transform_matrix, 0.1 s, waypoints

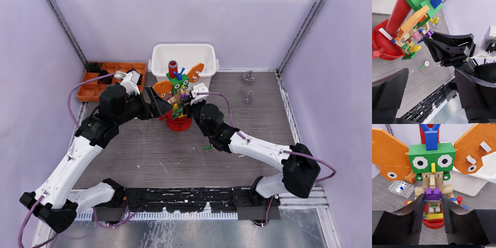R 336 2 284, 90 44 -1, 44 -90 -2, 31. L 256 91 343, 69 -64 -34, -33 -69 64, 86. Camera -171 7 968, 49 -1 -87, -1 -100 0
right matrix: 0.019 0.441 0.897 0.336 -0.009 -0.897 0.441 0.002 1.000 -0.016 -0.013 0.284; gripper: 0.031
left matrix: 0.651 -0.326 0.686 0.256 0.328 -0.694 -0.641 0.091 0.684 0.642 -0.345 0.343; gripper: 0.086

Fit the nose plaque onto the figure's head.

right matrix: 0.025 0.452 0.892 0.340 0.000 -0.892 0.452 0.004 1.000 -0.011 -0.022 0.284; gripper: 0.016
left matrix: 0.652 -0.326 0.684 0.256 0.326 -0.695 -0.642 0.091 0.684 0.641 -0.347 0.342
